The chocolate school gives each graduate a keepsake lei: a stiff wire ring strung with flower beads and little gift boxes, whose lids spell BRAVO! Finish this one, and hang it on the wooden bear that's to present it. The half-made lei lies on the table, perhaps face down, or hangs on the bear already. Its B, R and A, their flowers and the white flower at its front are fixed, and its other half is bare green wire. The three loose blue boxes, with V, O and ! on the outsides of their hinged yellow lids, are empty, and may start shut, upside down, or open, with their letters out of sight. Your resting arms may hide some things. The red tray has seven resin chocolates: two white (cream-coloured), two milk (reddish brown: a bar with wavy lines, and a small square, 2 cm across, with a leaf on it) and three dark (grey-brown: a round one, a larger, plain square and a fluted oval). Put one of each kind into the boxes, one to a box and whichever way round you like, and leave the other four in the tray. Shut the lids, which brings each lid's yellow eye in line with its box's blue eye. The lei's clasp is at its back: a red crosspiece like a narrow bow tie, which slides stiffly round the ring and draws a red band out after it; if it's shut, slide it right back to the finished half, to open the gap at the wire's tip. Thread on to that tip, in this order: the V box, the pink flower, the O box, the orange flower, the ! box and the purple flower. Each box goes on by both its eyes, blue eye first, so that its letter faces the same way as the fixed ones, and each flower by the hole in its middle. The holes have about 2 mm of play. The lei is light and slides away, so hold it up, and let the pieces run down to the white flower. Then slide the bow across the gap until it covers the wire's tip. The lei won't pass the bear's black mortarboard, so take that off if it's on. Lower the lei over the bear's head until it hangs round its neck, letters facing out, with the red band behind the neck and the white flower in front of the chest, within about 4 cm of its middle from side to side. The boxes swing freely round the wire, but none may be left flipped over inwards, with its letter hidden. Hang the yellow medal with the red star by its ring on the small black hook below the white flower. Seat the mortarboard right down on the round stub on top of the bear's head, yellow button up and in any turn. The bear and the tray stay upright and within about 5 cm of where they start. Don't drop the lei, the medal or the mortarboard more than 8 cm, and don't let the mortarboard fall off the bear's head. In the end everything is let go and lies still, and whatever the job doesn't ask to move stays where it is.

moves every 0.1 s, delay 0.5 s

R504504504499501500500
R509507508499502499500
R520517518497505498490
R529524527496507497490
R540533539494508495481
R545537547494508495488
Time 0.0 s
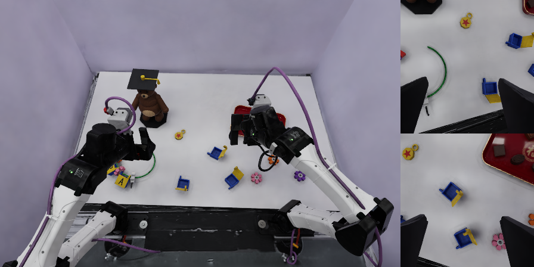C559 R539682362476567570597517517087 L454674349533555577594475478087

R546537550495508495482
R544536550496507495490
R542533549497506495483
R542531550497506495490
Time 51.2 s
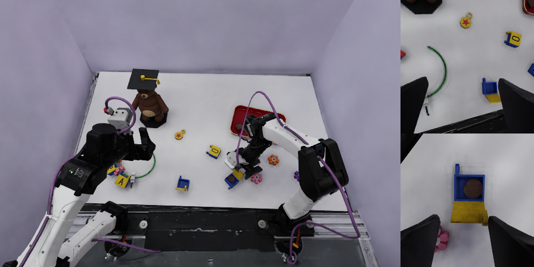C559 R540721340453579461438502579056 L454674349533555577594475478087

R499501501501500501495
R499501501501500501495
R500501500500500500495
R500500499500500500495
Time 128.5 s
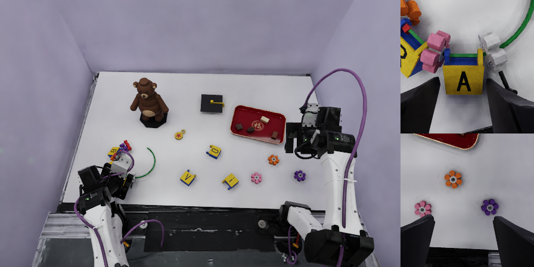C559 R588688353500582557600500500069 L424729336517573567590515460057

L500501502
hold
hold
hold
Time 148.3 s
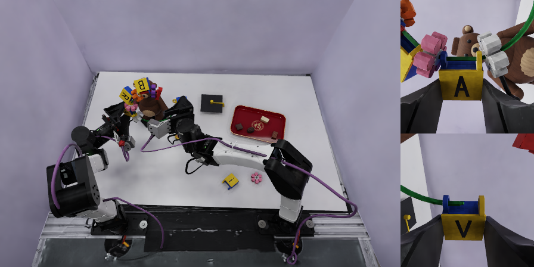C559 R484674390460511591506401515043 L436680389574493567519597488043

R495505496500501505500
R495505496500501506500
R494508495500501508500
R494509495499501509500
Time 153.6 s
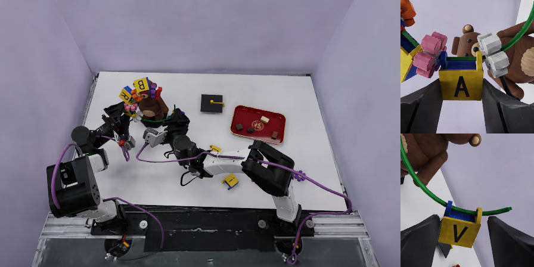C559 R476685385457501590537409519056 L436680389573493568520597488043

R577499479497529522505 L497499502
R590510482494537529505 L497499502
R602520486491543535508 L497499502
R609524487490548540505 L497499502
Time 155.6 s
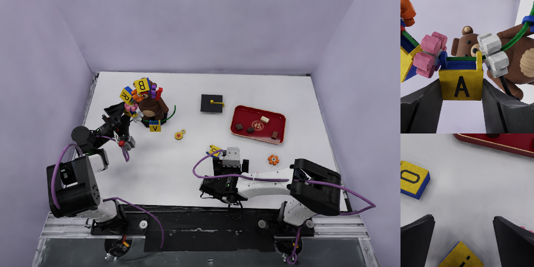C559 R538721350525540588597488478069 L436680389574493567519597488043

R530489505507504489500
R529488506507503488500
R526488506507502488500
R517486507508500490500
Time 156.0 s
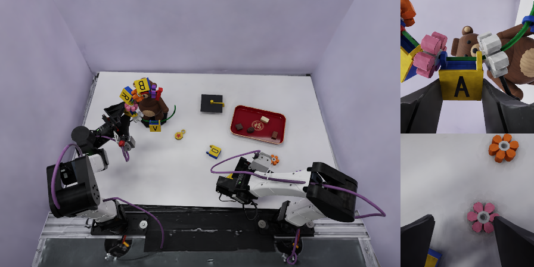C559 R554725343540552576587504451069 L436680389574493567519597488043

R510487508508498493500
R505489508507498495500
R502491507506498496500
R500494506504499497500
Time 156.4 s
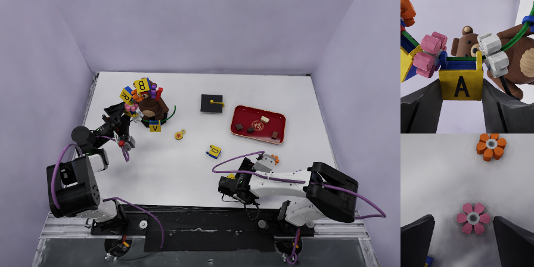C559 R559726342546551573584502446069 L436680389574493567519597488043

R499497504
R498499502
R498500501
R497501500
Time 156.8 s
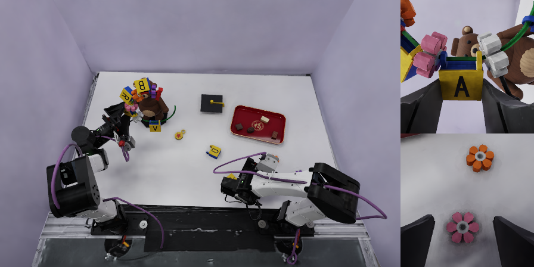C559 R562723342548546575584501446069 L436680389574493567519597488043

R497500500
R497500500
R497500500
R497499500
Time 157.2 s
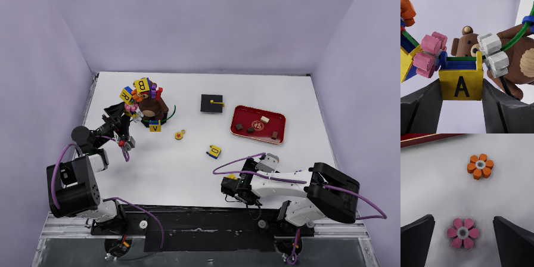C559 R563722344548542577585500447069 L436680389574493567519597488043

R497500500
R498500500
hold
hold
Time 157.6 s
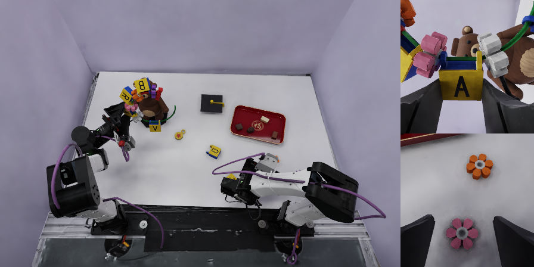C559 R563722344549542577585499447069 L436680389574493567519597488043

hold
R499504499
R499507498
R499513498
R499518497
R499517497
R501518496
R502517496
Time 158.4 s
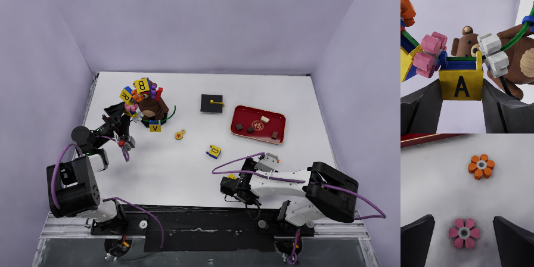C559 R562722344549542577585499447069 L436680389574493567519597488043

R503518496
R502517496
R502517496
R502516496
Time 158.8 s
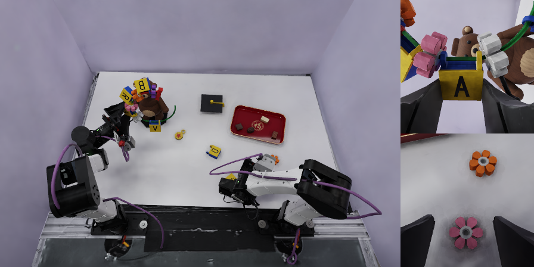C559 R561725344549542576584499446069 L436680389574493567519597488043

R503514496
R503513496
R503510496
R504509496
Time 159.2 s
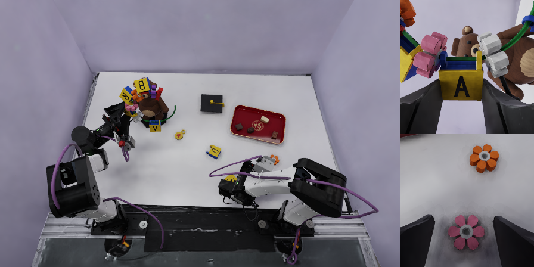C559 R561728344549542576584500446069 L436680389574493567519597488043

R505508495499500500494
R505507495499500500494
R505507495498500500487
R505507495498500500487
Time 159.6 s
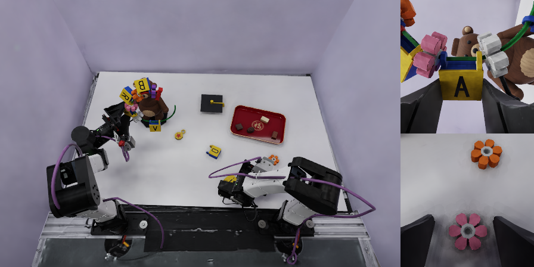C559 R561730344549542576584500446069 L436680389574493567519597488043

R504506496498500500487
R502504497499500500487
R500503498499500501487
R500502498499500501487
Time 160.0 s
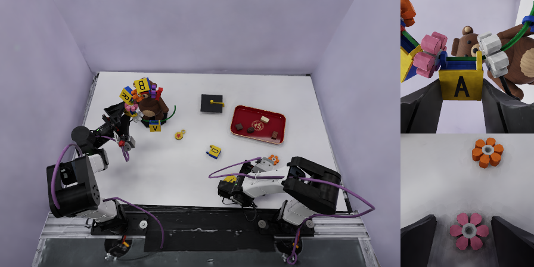C559 R561731344549542576584501446062 L436680389574493567519597488043

R500503499499501501487
R500503499499501501494
R500502499499501501494
R500502499499501501494
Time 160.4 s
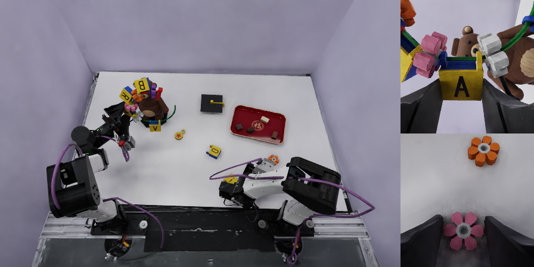C559 R562732343549542576584500446046 L436680389574493567519597488043

R500502499499501501504
R500502499
R500502499
R500502499
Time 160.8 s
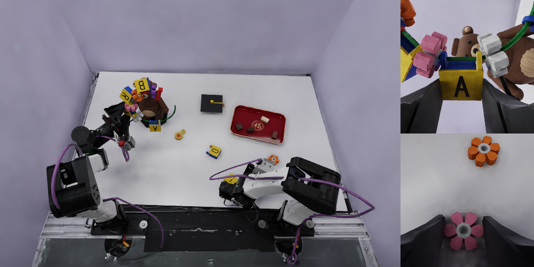C559 R562732343549542577584500446044 L436680389574493567519597488043

R500502499
R500502499
hold
R500497499500500500490
R500493499
R500482499
R500470499
R489463501493499501490
R478456506490497500490
R458459512480492500490
R446465514471487499490
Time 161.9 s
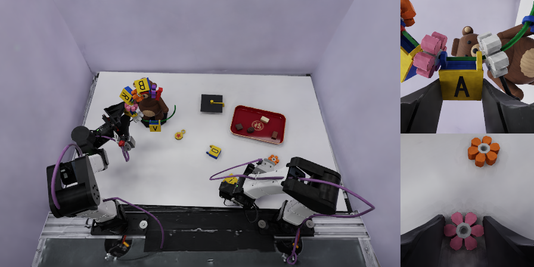C559 R562732343549543576584501446044 L436680389574493567519597488043

R436468518467478500490
R430470520465471501490
R431467523470464504490
R430461527474460507490
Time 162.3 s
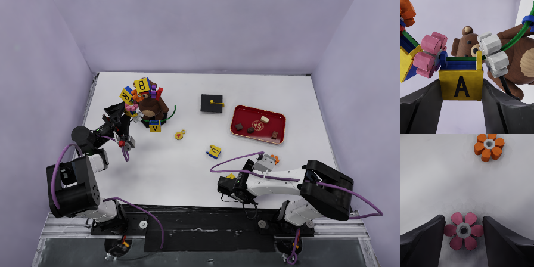C559 R556725343545553571583504444044 L436680389574493567519597488043

R434454531482455510490
R436449535488453512490
R444446537495452513490
R448443539501452514490
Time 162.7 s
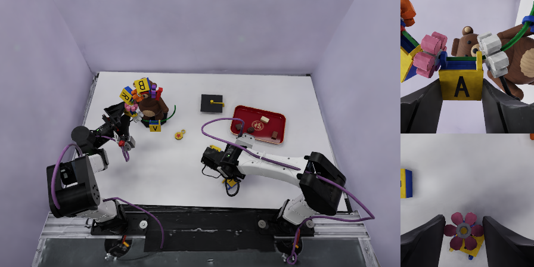C559 R534717349530577557590497456044 L436680389574493567519597488043

R454438542509451515490
R456433545515450516490
R460428547522451517490
R463424548527451517490
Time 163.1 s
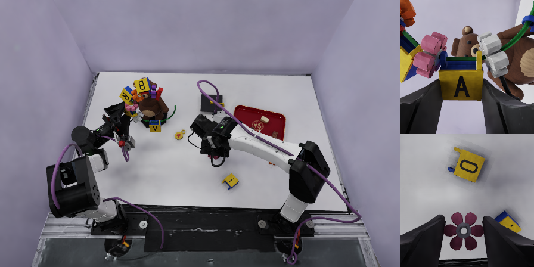C559 R513707359499590543599506490044 L436680389574493567519597488043

R470423546532453516490
R474422544536455516490
R479431536536461514490
R480439530534466512490
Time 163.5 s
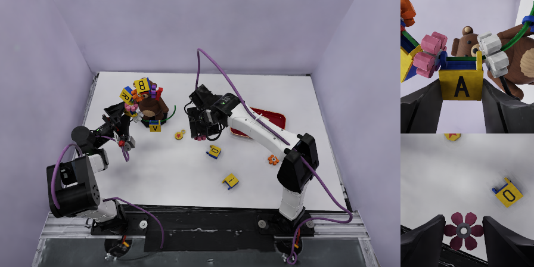C559 R499692371466587536592523531044 L436680389574493567519597488043

R479457520528476509490
R478470513522484506490
R483482507516491504490
R487483507513495503490
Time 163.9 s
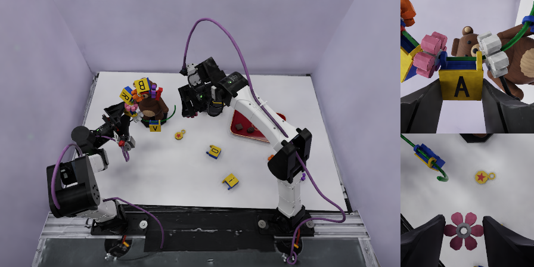C559 R490674385438571534567527569044 L436680389574493567519597488043

R489482506512497503490
R492482506511498503490
R494481507511498503490
R496481507511499503490
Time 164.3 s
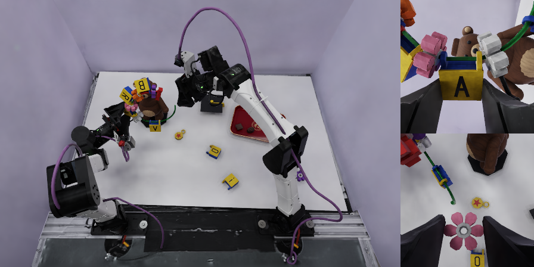C559 R485668390425560529548518586044 L436680389574493567519597488043

R496482507511499502490
R497482507510499502490
R498484505509499502490
R499486505507500501490
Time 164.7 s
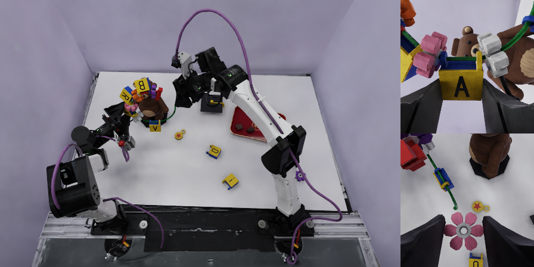C559 R483667390424559529546517587044 L436680389574493567519597488043

R500487504506501501490
R501489502504501501490
R501492501
R502495500
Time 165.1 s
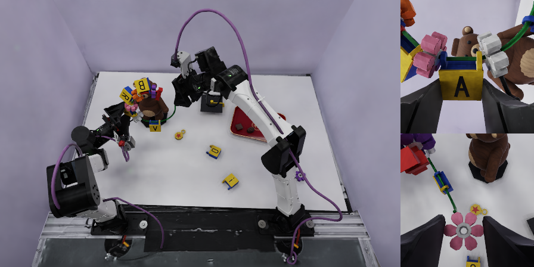C559 R482667390423557529545515588044 L436680389574493567519597488043

R502495499
R502496498
R502497498
R502497498
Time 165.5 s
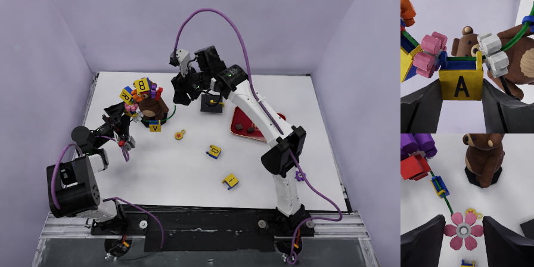C559 R481665392423555532544510589044 L436680389574493567519597488043

R502497498
R502497498
R502497498
R502498499
hold
R501503500
R500503500
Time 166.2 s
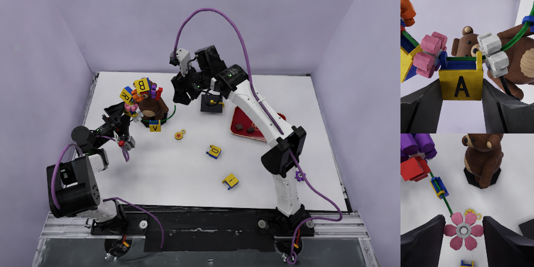C559 R481664392423554533544510589044 L436680389574493567519597488043

R500503500
R497505499499500501490
R495507498
R491509496500500503490
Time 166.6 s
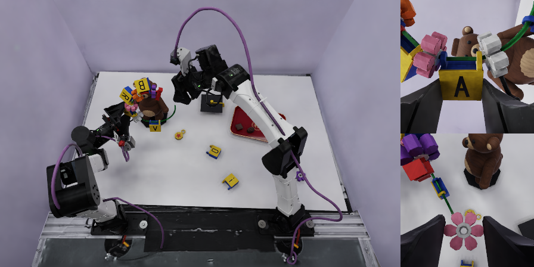C559 R482662391422554533544509589044 L436680389574493567519597488043

R488510496501501504490
R485509495502500505490
R486503498503500505490
R487501500503501505490
R488502501502501504490
R488505500502501503490
R489505499
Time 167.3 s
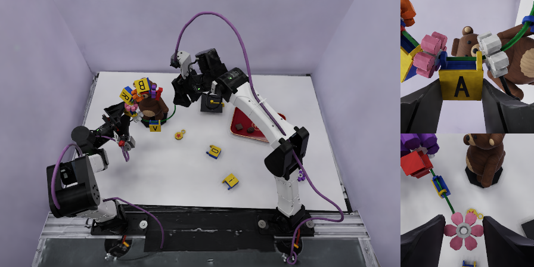C559 R481666390422553532544511589044 L436680389574493567519597488043

R490506499
R492506500
R494505500
R495506500
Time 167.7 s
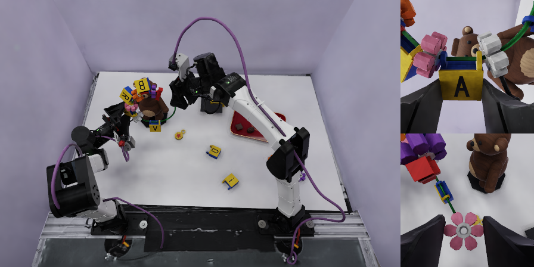C559 R478666390420550534544510589044 L436680389574493567519597488043

R496507500
R496506500
R496506500
R496507499
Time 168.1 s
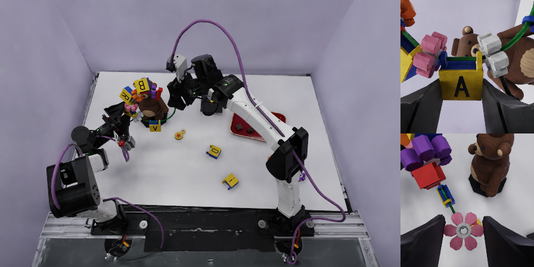C559 R476666389419549534544510589044 L436680389574493567519597488043

R497507499
R498505500
hold
R500497501
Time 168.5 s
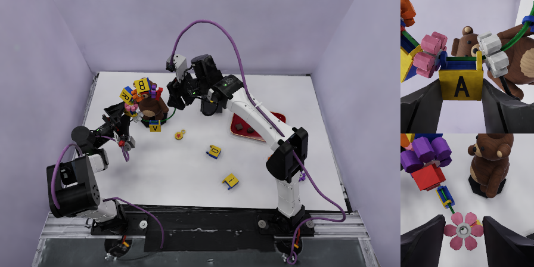C559 R476666390419548534544510589044 L436680389574493567519597488043

R500498501
hold
hold
R500501500
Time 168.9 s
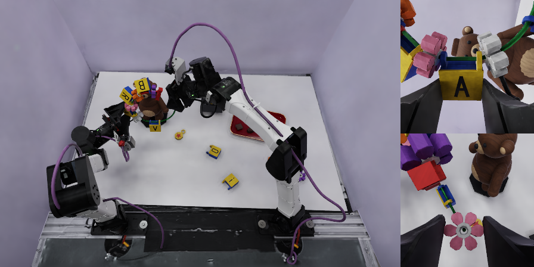C559 R475668389420549534544510589044 L436680389574493567519597488043

R500503500
R499506499
R500509499
R500509498499500501490
R500507498500500503490
R499505498500500505490
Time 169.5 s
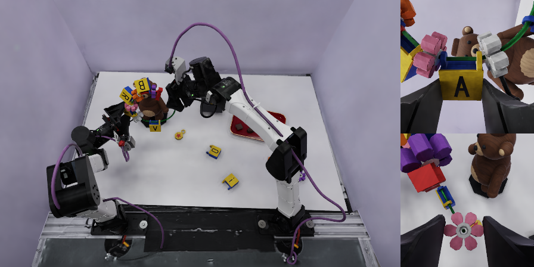C559 R475668389420548535544510589044 L436680389574493567519597488043

R499505499500500506490
R499501500500500505490
R499498500500500504490
R499495500501499503490
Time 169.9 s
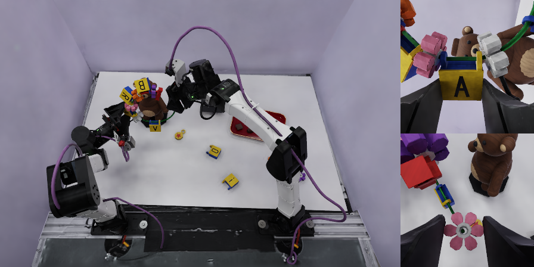C559 R475671389420549534545510589044 L436680389574493567519597488043

R500495499
R500497500
hold
hold
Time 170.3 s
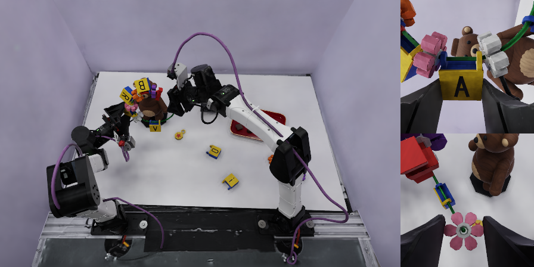C559 R475674389419547535545512588044 L436680389574494567519597488043

hold
R499499498
R499499498
hold
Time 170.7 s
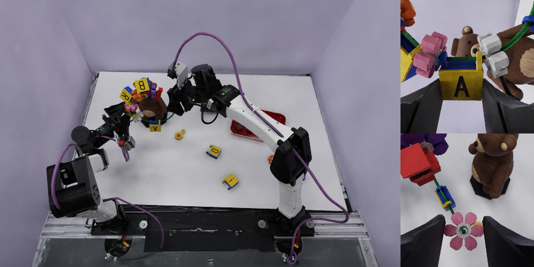C559 R475673389418545536545512588044 L436680389574494567519597488043

hold
R501501500500500502490
R501502500500501503490
R501504500499501506490
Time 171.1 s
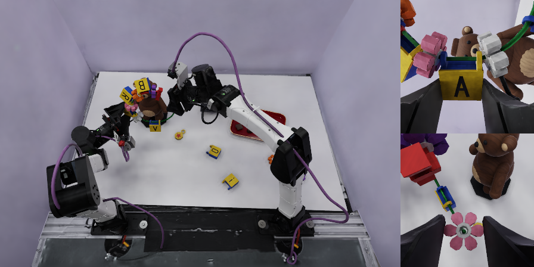C559 R475673389418545535545512589044 L436680389574494567519597488043

R499504500498502509490
R499504500498501509490
R498502501498502509490
R498499502499501506516
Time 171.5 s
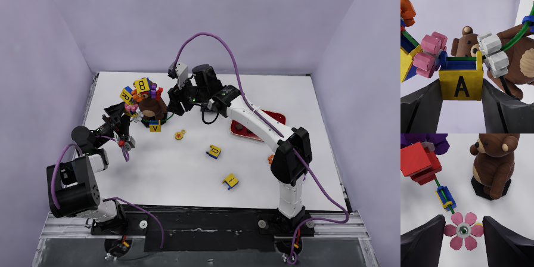C559 R475673389417544535544513589044 L436680389574494567519597488043

R498497502500501504516
R499496502500501502514
R500499502
R501501502
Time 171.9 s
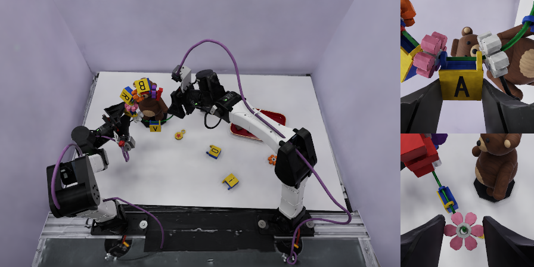C559 R475675388414538535544517588044 L436680389574494566519597488043

R501503502
R502503502
R501503502
R501503502
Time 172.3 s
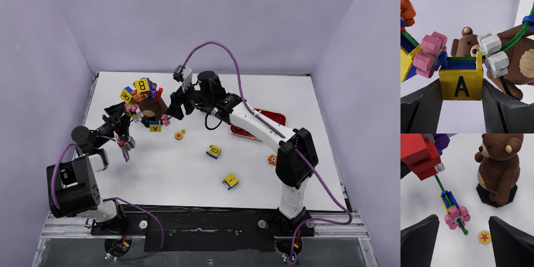C559 R474674388413534535543518589059 L436680389574494566519597488043

R501503502
R501502501
R503501500
R505501498
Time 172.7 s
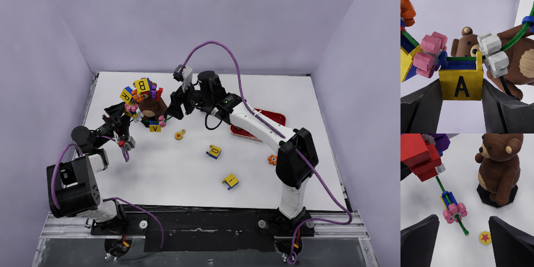C559 R474674388413534535543519588059 L436680389574494566519597488043

R512498495
R519495492
R527490490
R532487487
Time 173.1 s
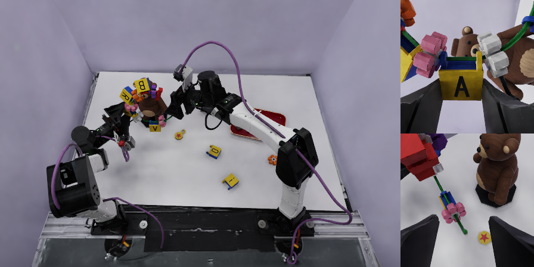C559 R475674388413534536544518588059 L436680389574494567519597488043

R537498482499498496500
R540511479497497491500
R540540477495495482500
R540563477493495474500
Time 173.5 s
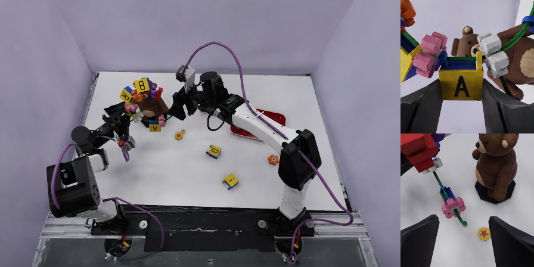C559 R478673387414535537545519587059 L436680389574493567519597488043

R540584476490494468507
R542595475489495463507
R543593477490495463508
R543592479490495463500
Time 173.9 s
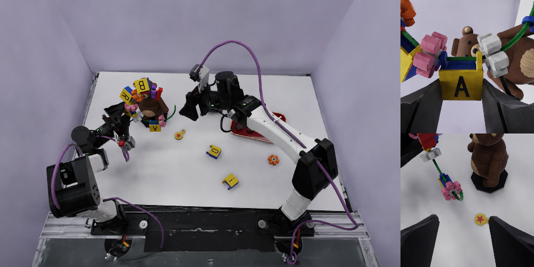C559 R489670384416537539548518586059 L436680389574493567519597488043

R542592480490496464500
R541593479489496463500
R534577480491495469500
R527559484493495475500
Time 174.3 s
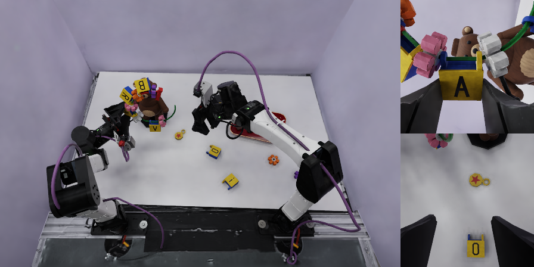C559 R501688377427560533549512586065 L436680389574493567519597488043

R518537489495496484500
R511522492497496490500
R506517493497496493500
R505516492496496494500
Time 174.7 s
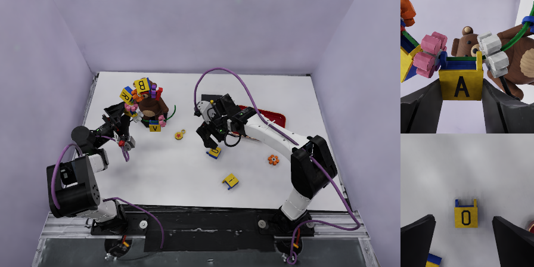C559 R512711372449582527551504586068 L436680389574493567519597488043

R504516491495497495500
R503515491495497495500
R503514491495497496500
R503510493497498497500
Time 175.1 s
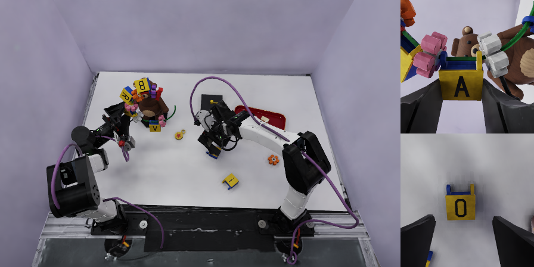C559 R517719371460588525550498586068 L436680389574493567519597488043

R502504496
hold
hold
hold
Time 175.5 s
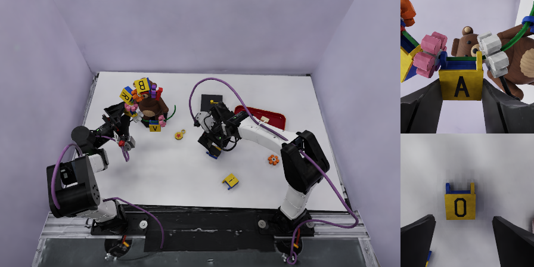C559 R517722370463590522549499587068 L436680389574493567519597488043

hold
hold
hold
hold
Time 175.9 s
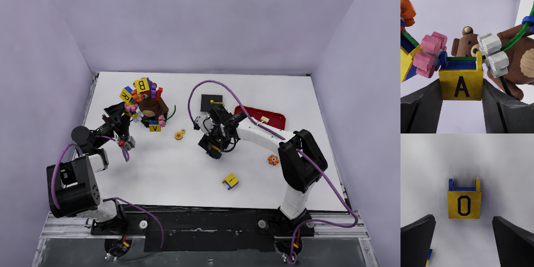C559 R518724368464591520548499588068 L436680389574493567519597488043

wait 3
R499501501
R499504501
R498510502
R497514503
R496512504
R496514504
R496514504
R496514504
R497514504
R497513504
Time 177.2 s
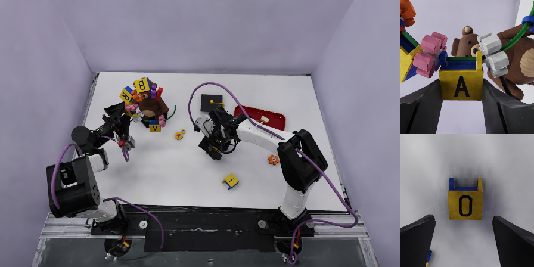C559 R518726368464591520548500588068 L436680389574493567519597488043

R497512504
R497511504
R497509504
R497507504
